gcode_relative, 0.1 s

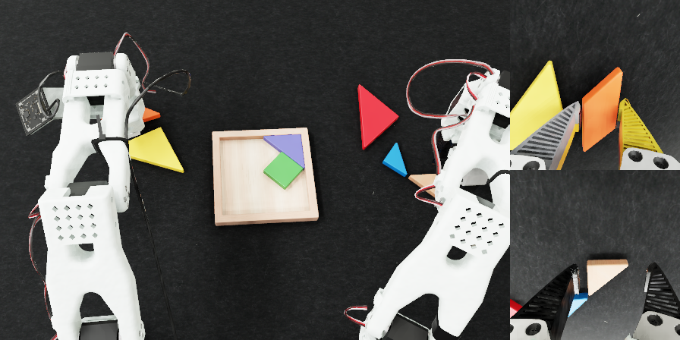R 218 -241 27, -3 3 -100, -100 -7 3, 41. L 309 142 27, 22 2 -97, 91 35 22, 23. Camera -17 5 540, 43 -4 -90, -2 -100 3

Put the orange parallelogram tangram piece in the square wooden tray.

T1 G91 G1 X0.0 Y0.0 Z0.0 A0.0 B0.0 C0.0 S39.7
T2 G91 G1 X0.0 Y0.0 Z0.0 A0.0 B0.0 C0.0 S21.6
